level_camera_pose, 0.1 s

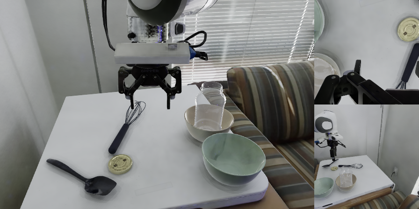R -21 280 457, -1 100 -3, -100 -1 1, 84. Camera 447, -1 51 86, 100 2 0
R495570364499600497400499501084

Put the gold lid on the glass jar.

R486579362500600500400500503084
